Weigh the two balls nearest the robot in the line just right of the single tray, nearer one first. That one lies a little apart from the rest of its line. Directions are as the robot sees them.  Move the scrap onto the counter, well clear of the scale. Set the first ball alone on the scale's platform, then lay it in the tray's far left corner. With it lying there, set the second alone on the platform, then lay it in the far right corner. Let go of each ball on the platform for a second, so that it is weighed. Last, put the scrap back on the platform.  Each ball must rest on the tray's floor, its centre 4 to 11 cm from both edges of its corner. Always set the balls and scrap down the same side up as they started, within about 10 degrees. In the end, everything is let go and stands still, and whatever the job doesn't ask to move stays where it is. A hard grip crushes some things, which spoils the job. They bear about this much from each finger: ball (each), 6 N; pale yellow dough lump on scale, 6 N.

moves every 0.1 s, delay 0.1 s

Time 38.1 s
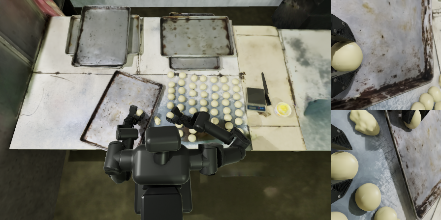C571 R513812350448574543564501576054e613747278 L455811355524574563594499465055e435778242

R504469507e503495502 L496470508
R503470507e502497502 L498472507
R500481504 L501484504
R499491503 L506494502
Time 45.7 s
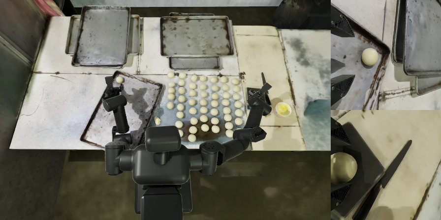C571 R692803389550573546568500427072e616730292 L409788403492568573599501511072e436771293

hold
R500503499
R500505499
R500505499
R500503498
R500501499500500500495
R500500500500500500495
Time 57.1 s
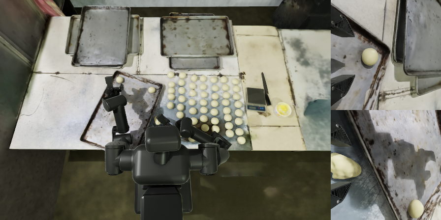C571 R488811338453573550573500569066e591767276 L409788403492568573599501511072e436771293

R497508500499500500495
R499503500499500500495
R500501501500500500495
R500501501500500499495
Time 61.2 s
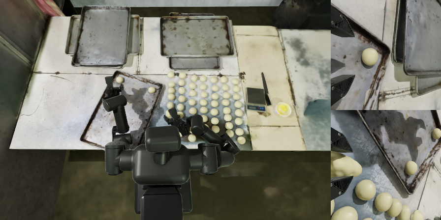C571 R513797347465573559586500551045e602761270 L409788403492568573599501511072e436771293

R565495521500516500500e523483473
R564496518499516500500
R565496519500516499500
R566498519500516499500
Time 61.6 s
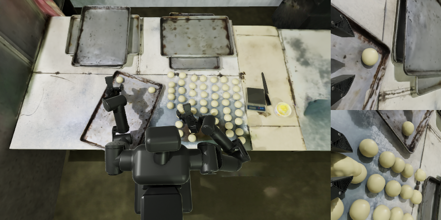C571 R539794355479573565595500530045e611754261 L409788403492568573599501511072e436771293

R566499518499516499500
R567499518499516499500
R567498519499515500500
R566499518499515500500
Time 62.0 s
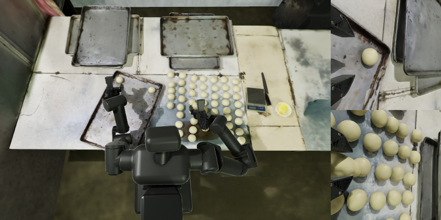C571 R564792362493573568600500509045e616747254 L409788403492568573599501511072e436771293

R567498518500515499500e501499491
R566499517500515500500e499501494
R566499517500515500500
R566499516499514500500
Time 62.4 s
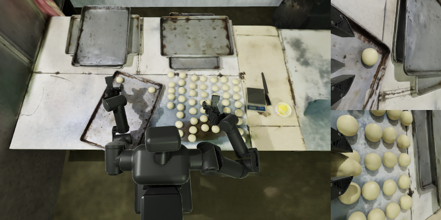C571 R591791368508573568599500489045e617745251 L409788403492568573599501511072e436771293

R565499516499514500500
R567497517500514500500
R566497517500514500500
R567498517500514500500
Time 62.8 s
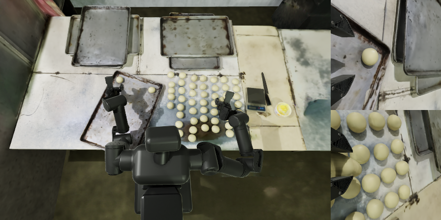C571 R617791373520573565595500470045e619743254 L409788403492568573599501511072e436771293

R565498517501513500500e501498517
R565499516500513500500e501497519
R564500516500513500500
R566498516500513499500
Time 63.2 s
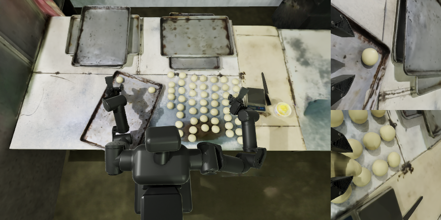C571 R643790379532573560588500453045e620740260 L409788403492568573599501511072e436771293

R565499516500513500500
R565498516500513500500
R565498516500514500500
R562500516500513500500e490492544
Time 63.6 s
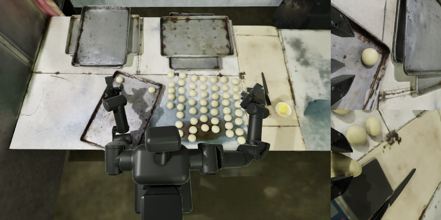C571 R670790384542573553578500438045e621736272 L409788403492568573599501511072e436771293

R558503516501512500500
R536516513501508501500
R522526509500505501500
R508528504
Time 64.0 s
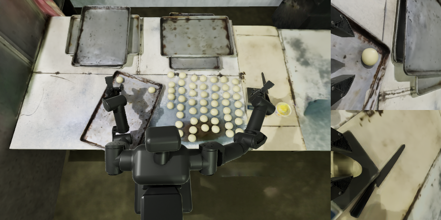C571 R690794388550573547569500428045e618733287 L409788403492568573599501511072e436771293

R502522501
R501515500
R501513498
R500507499
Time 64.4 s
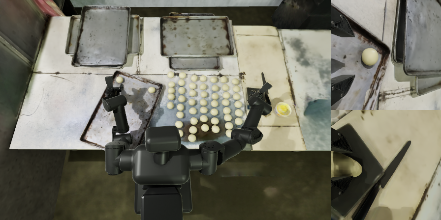C571 R691802389550573546568500427045e615733292 L409788403492568573599501511072e436771293

R500504498
R501502499500500500518
R501502499500500500518
R501502498500501500514
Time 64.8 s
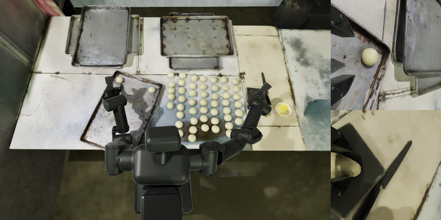C571 R691803389550573547568500427053e614734293 L409788403492568573599501511072e436771293

R501502498500501500506
hold
hold
hold
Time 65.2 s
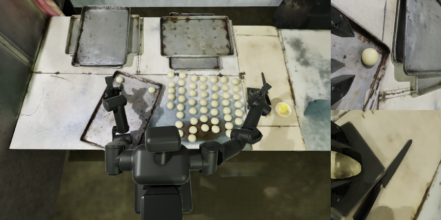C571 R692803388550573546568500426063e615734292 L409788403492568573599501511072e436771293

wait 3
R498492499
R497483498
R498471496
R497466494
R489464487500499499505
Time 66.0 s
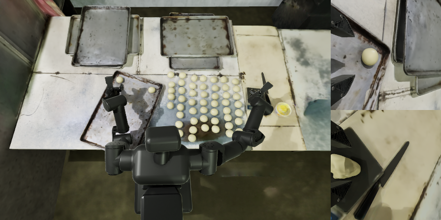C571 R690796387550574546567501426063e617733288 L409788403492568573599501511072e436771293

R482465480500499499505
R479476474499499498513
R477486472499499499510e503517466
R479495475499499499512e499518473
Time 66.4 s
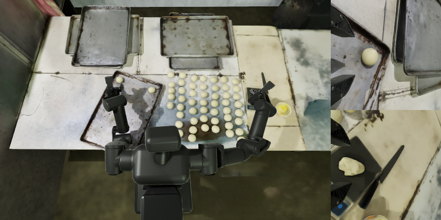C571 R682783380550573546568500426071e621734276 L409788403492568573599501511072e436771293

R483495481500500500507
R491497490
R497499497
hold
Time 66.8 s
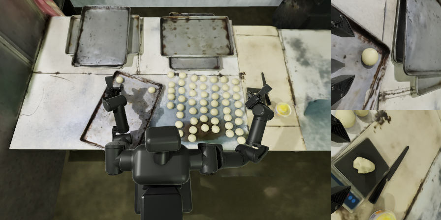C571 R676782374550573546568500426080e620739269 L409788403492568573599501511072e436771293

hold
hold
hold
hold
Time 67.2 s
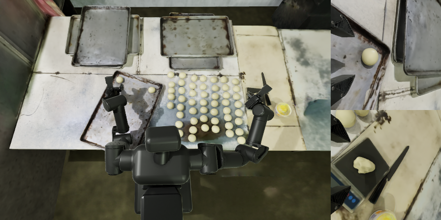C571 R676782374550573546568500426080e620739269 L409788403492568573599501511072e436771293

hold
hold
hold
hold
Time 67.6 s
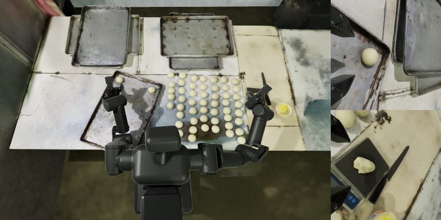C571 R676782374550573546568500426080e620739269 L409788403492568573599501511072e436771293

hold
hold
hold
hold
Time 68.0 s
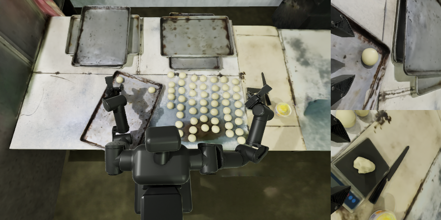C571 R676782374550573546568500426080e620739269 L409788403492568573599501511072e436771293

done
